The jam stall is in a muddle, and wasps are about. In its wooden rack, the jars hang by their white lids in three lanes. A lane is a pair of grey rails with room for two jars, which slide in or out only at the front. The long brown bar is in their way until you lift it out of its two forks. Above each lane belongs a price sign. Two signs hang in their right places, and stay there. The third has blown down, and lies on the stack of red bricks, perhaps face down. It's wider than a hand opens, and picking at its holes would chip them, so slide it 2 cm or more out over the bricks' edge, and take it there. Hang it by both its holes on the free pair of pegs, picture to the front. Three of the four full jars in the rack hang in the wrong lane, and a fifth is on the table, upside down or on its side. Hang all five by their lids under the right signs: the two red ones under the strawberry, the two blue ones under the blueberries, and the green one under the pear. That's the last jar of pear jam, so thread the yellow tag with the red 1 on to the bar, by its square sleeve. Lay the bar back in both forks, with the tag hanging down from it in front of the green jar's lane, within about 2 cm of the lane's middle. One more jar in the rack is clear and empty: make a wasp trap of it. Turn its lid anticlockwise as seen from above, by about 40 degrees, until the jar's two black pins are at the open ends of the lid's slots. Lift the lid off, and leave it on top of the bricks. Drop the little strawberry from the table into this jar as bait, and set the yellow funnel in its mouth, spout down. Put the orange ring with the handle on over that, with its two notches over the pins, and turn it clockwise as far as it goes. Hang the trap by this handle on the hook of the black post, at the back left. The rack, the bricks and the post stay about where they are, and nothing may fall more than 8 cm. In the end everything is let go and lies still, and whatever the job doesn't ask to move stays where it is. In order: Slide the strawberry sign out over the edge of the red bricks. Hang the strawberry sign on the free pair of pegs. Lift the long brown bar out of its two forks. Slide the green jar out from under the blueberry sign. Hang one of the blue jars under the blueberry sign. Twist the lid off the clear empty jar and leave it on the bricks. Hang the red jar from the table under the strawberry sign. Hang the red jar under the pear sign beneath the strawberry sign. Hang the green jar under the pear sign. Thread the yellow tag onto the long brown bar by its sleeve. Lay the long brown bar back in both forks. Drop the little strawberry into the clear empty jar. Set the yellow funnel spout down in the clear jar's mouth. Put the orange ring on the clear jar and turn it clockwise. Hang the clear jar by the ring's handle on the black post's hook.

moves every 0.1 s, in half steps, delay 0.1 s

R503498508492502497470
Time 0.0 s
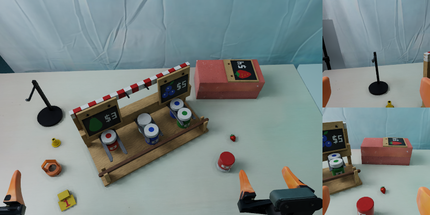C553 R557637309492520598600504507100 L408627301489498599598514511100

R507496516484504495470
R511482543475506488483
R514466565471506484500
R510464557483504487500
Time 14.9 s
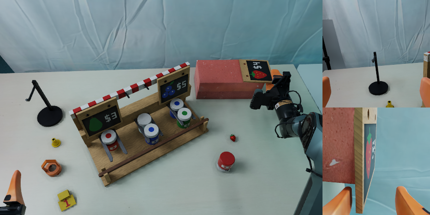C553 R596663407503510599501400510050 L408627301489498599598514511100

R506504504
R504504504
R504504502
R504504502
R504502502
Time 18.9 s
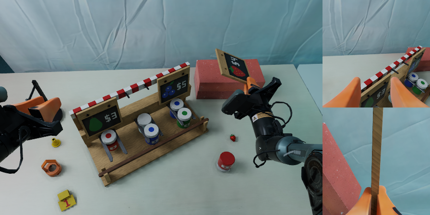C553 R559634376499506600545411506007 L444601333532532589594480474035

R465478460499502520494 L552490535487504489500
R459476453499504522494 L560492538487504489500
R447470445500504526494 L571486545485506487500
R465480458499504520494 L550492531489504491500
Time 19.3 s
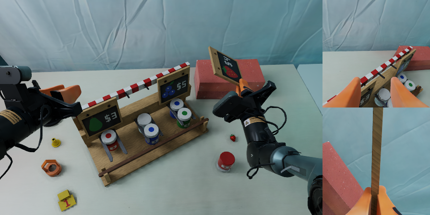C553 R552630370499505600553416505007 L452600339535537586593473474035

R467480458499502518494 L554494530489502491500
R463478454499502520494 L566494532487502489500
R447472445499502522494 L578492539483502487500
R467482460499502516494 L552496527489502491500
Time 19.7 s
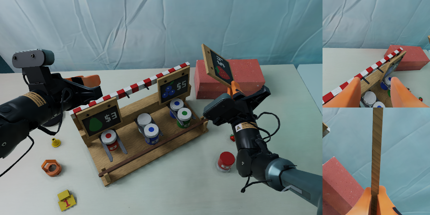C553 R544625364498504600563422504007 L462599344539540583590466474035

R478490467497502512494 L555498524489500491500
R482492471497502510494 L566498526487500489500
R476488468499502512494 L582496531485498485500
R484494475497502508494 L557498522489498489500
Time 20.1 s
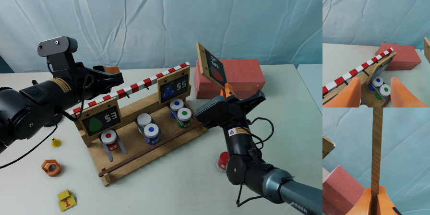C553 R538622359499503600569427503007 L472599349542544580588459476035

R497498486 L557500518489498489500
R505498492 L567498518489498489500
R504498494 L583496523487496485500
R504496494 L559500516489496489500
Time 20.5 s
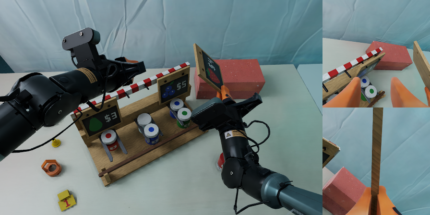C553 R536622357499504600571429504007 L483599353544546577585452480035

R504496494 L557500512489496489500
R504498496 L567498510487494487500
R502502496 L581496513485492483500
R500504498 L560500508489494487500
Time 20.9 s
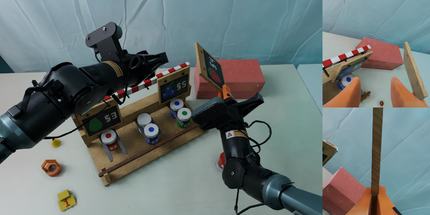C553 R537621356500503600571429503007 L494598355546548575582445485035

R500504498 L554502505489492487500
L554500501491492487500
L552496503491492485500
L548498499491492487500
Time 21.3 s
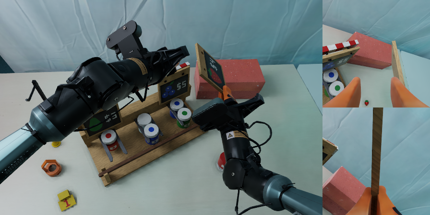C553 R537621356500504600571429503007 L504599356546549574578437493035

L538498500493494490500
L526498500494496494500
L522498499496496494500
L518498499496496496500
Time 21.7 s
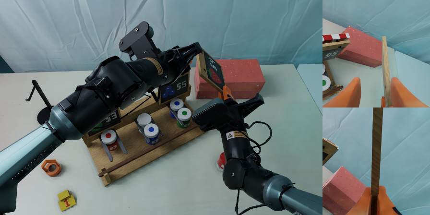C553 R537621356500504600571429503007 L510599356547549573574433498035

L520498497496496494500
L518498497496496496500
L518498497496496496500
L518498497496496496500
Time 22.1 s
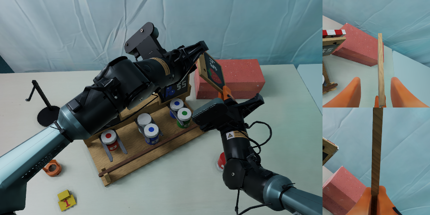C553 R537621356500504600571429503007 L514599356547549573571430501035

L512498499
L506498498
hold
hold
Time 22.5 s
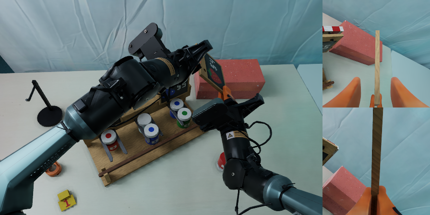C553 R537621356500504600571429503007 L515599356547549573570429503035

hold
hold
hold
hold
hold
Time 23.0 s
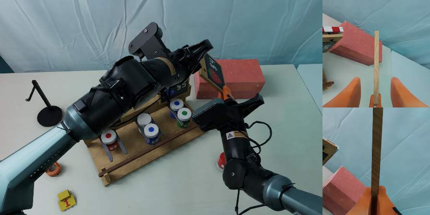C553 R537621356500504600571429503007 L515598356547549573570429503035

hold
L511510513502498500500
L521518523
L519518523502496500500
L519518523
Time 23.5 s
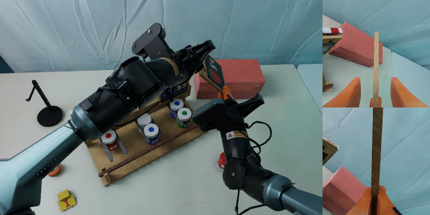C553 R537621356500504600571429503007 L517600358546549574571429503035

L517512521
L515510519
L511510517
L505506510
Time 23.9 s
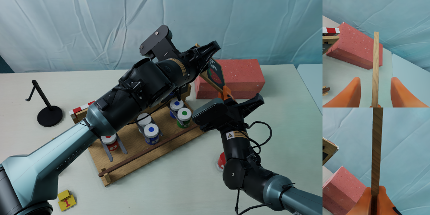C553 R537621356500504600571429503007 L520603361546549575570429503035

L503504508
L503504510
L505506512
L505508514
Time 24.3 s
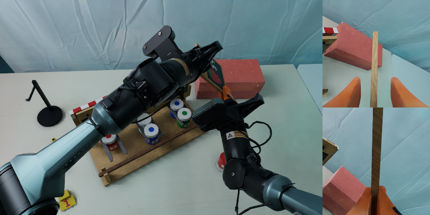C553 R537621356500504600571429503007 L522604362546548575570429503035

L503508512
L499504508
L498502504
L496500504
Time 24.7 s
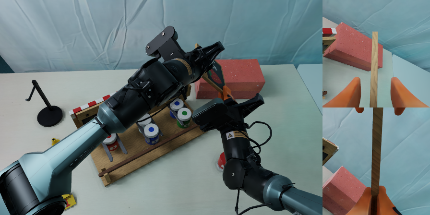C553 R537621356500504600571429503007 L523605364545548575571429503035

L496500504
L496500504
L496500502
hold
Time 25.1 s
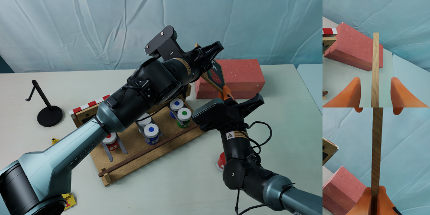C553 R537621356500504600571429503007 L522605364545549575571429503035

hold
hold
hold
L500498500502500500465
L500498500502500500465
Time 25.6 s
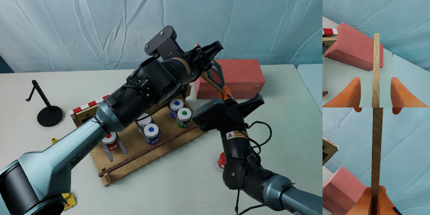C553 R537621356500504600571429503007 L522606364545549574571429503027

L500498500502500500481
L500496500502500500494
L500496500502500498494
L500496500502500498494
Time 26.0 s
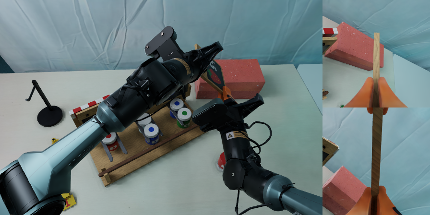C553 R537622356499504600571429503007 L522606364545549574571429503007

hold
hold
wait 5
R500500500502500500518
R500500500502500500518
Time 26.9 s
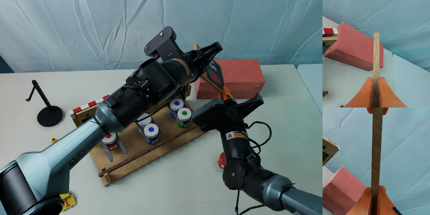C553 R537621356499504600570429503008 L522606364546549575571429503007

R500500500500500500514
hold
R498504500
R498504500
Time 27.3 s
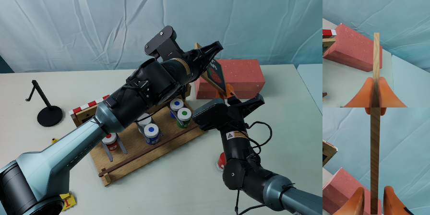C553 R537621356500503600571430502023 L522605364546548575570429502007

R500504500
R501504478
R501504456
R502502440
R506500434
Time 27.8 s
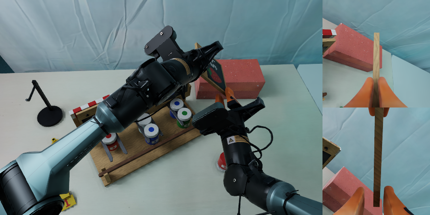C553 R536621352498504600571430504023 L522605364546548575570429502007

R509498456 L498504500500502506493
R509500479 L494508502499504510493
R508500495 L488516503501514518493
R506500496 L484520505502522524493
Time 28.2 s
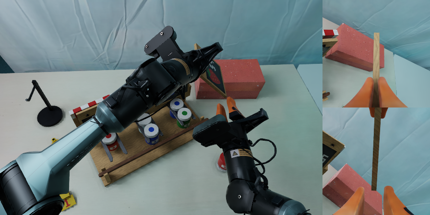C553 R536621345498504600570429504023 L522606364545549574573431501007

R506500498 L476528506504528530493
R506500498 L474530504504532534493
R504500498 L472530502506534534493
R504500498 L470530500506536532493
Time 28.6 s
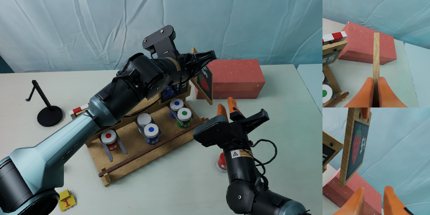C553 R537621345499504600570429503023 L518611365547556568582444489007

L468532498504538530493
L468532496504540528493
L466532494506542526493
L466534492506542526493
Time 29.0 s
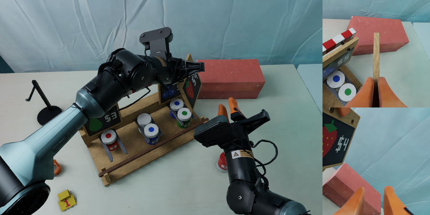C553 R537621345500504600571429503023 L513616365551563559586459470007

L464534492509544523493
L463536490507544520493
L457536487509546519493
L455536485509546517494
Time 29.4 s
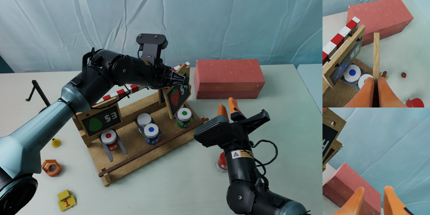C553 R537621345500504600571429503023 L506623364555568549581472449007

L449538483511548513493
L447540481511548509493
L465526484508534503494
L469520484508528501493
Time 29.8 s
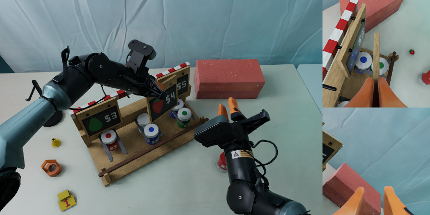C553 R537621345500504600571429503023 L497630362560570538567481429007

L469518482508524499493
L469518480508524499493
L471516486508520497493
L481510489504514496493
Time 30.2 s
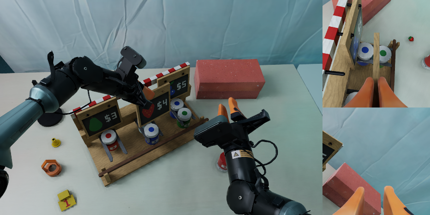C553 R537621345500504600571429503023 L491634360564569533558485420007

L486504493504512496493
L488502497502508496493
L488502499502508496493
L488504499500506496493
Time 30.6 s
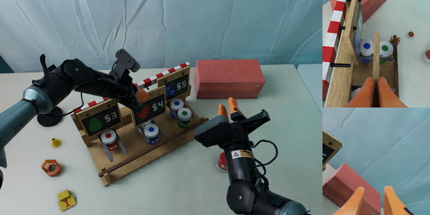C553 R537621345500504600571429503023 L488635360566568532553487416007

L488506499500506496493
L488506499500506496493
L492504497498506496493
L498502496496504496493
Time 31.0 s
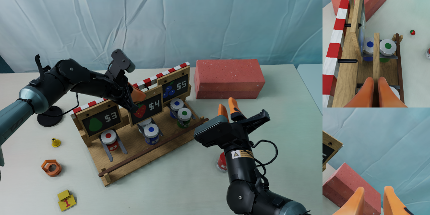C553 R537621345500504600571429503023 L485636361567567532551489415007

L502502494496504496493
L504502494
L504502494
L504504494
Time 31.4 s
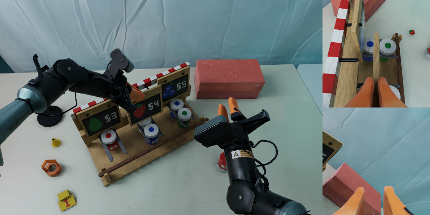C553 R537621345500504600571429503023 L485636361568566531551488415007

L502504496
L502504498
L500506498
L500504500
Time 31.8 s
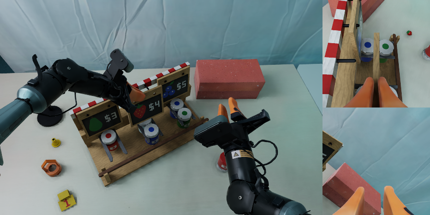C553 R537621345500504600571429503023 L485636360569566530550487414007

hold
hold
hold
hold
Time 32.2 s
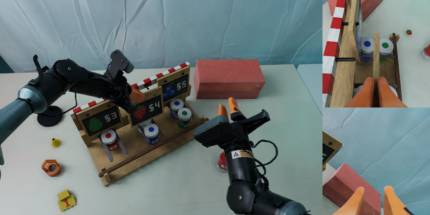C553 R537621345500504600571429503023 L485636360569566529550486414007

hold
L494500506
L485500511502498498493
L487500511
L489500513
L491502513
L491502513
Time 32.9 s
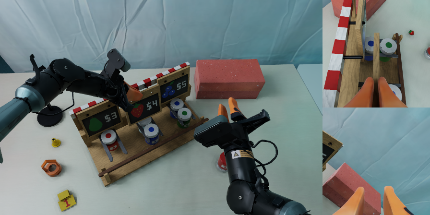C553 R537621345500504600571429503023 L483637362569565530550486415007

L493498516
L493494518
L493494518
L495494514
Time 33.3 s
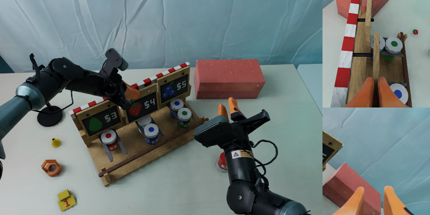C553 R537621345500504600571429503023 L481638364569565531551486415007

L497494510
L500494506
L500494504
L500494504
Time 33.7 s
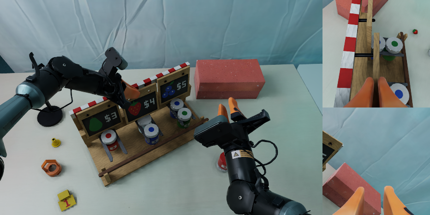C553 R537621345500504600571429503023 L481638365570565530550486415007

L500494504
L500496504
hold
hold
hold
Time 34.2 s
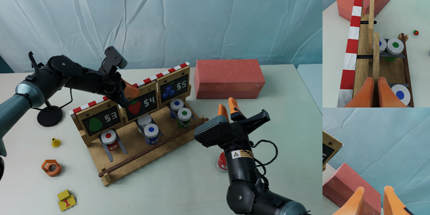C553 R537621345500504600571429503023 L481637365570565531550486415007

hold
L498500504
L495500510
L493502512
L493506510
L496504506
hold
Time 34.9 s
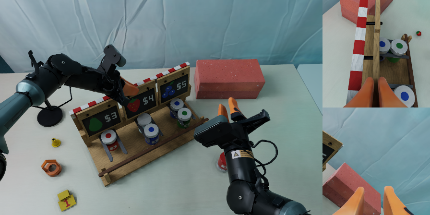C553 R537621345500504600571429503023 L480638367569565531551487415007

hold
hold
hold
L500502498500500500514
L498500498500500500506
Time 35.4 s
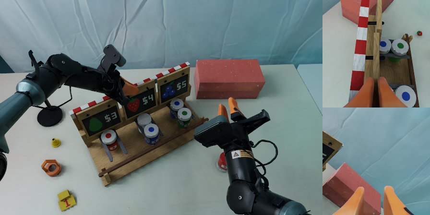C553 R537621345500504600571429503023 L480638368569565531551487415008

L498502498
L500502498
hold
hold
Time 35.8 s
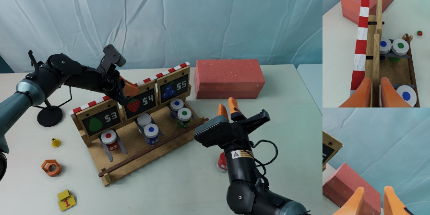C553 R537621345500504600571429503023 L480638368569565531551487415013

hold
L490482493
L481462489
L474448462500500506513
L472438438503500514513
L485470423503500522507
L497508416500500526500
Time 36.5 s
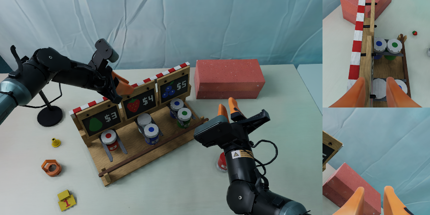C553 R537621345500504600571429503023 L476629362568566532551490414025

L507538414498500528500
L509554426500498528500
L506560438502496526500
L506562444502496526500
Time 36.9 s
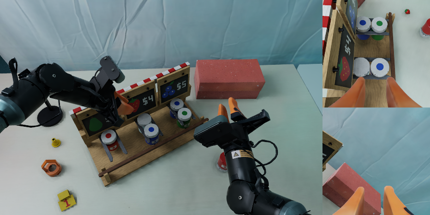C553 R537621345500504600571429503023 L477634347558576530550495414026

L505568454500496524500
L504574462499496522500
L504578466499496522500
L506576476497496518500
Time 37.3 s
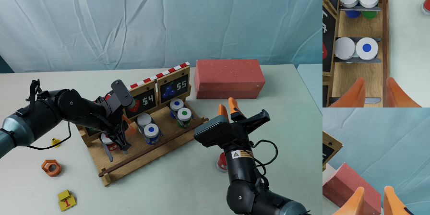C553 R537621345500504600571429503023 L478645338548583528551500414026

L505568486497498516500
L504562494497498512500
L504554496497500510500
L502546496497500510500
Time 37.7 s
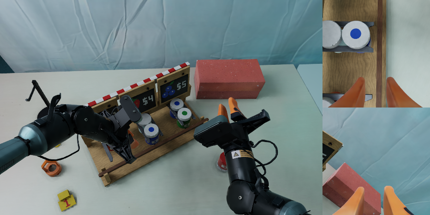C553 R537621345500504600571429503023 L479655334541587526551501414026

L502534498497500508500
L502530500500500506500
L500528502
L500528502500500506500
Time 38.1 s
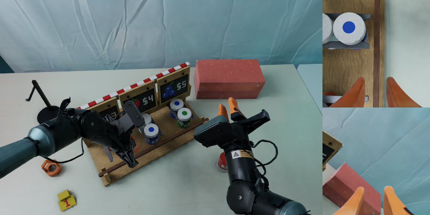C553 R537621345500504600571429503023 L480659333539589524551500414026

L502528502
L502528500498500506500
L502526502
L502520504
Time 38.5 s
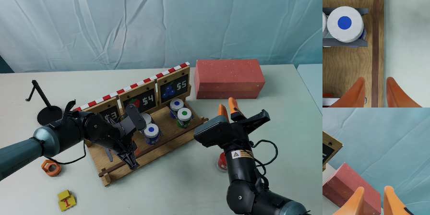C553 R537621345500504600571429503023 L480663333538590522551500414026

L502514504
L500510504
L500508504
L500508504
L500508504
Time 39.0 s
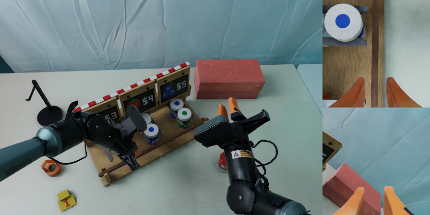C553 R537621345500504600571429503023 L480664333537590522551500414026

L500508502
L500506502
L500502500
L498502500
